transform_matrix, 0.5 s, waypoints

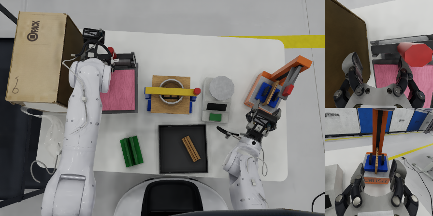R 444 -348 116, 86 -50 -5, -50 -86 9, 68. L 617 262 136, 50 14 -86, -8 -98 -20, 97. Camera 300 40 983, 17 0 -99, -3 -100 0
right matrix: 0.091 -0.498 0.863 0.444 0.050 -0.863 -0.503 -0.348 0.995 0.089 -0.054 0.116; gripper: 0.068
left matrix: 0.864 -0.079 0.498 0.617 -0.168 -0.976 0.136 0.262 0.475 -0.201 -0.857 0.136; gripper: 0.097

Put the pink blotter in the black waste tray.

right matrix: 0.229 -0.418 0.879 0.412 -0.057 -0.907 -0.416 -0.358 0.972 0.045 -0.232 0.186; gripper: 0.036
left matrix: 0.864 -0.079 0.497 0.604 -0.163 -0.978 0.128 0.261 0.476 -0.192 -0.858 0.126; gripper: 0.098
